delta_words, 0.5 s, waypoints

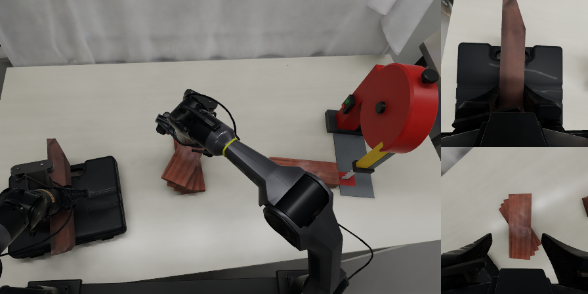R -9 719 379, 0 96 29, 92 12 -38, 99. L -315 773 227, -10 93 36, 97 1 25, 40. Camera 869, 9 89 44, 99 -10 0

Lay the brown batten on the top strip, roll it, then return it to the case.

R down 4 tipaway 0 close 1 L down 5 near 5 tipnear 1 close 20
